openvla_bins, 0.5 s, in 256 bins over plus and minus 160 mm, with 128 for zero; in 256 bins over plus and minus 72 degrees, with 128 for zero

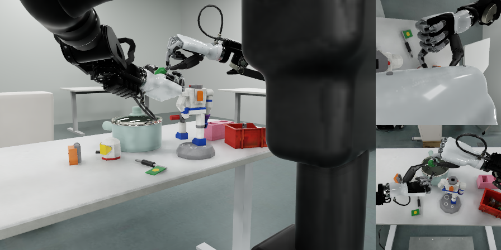R -56 -169 857, -52 73 -45, -56 -68 -46, 8, tips -66 139 176, -68 165 194, -65 125 142, -84 131 131, -103 137 119. L -76 -141 836, -13 -47 88, 56 69 45, 44, tips 38 107 195, 40 183 209, 45 124 155, 66 127 146, 87 134 139. Camera 254, 0 -98 -18

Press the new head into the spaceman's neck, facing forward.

128 128 128 128 128 128 0 128 128 128 128 128 128 128 128 128 128 128 128 128 128 128 124 121 147 127 128 126 138 128 128 128 128 128 128 128 128 128 128 128 128 128 128 128
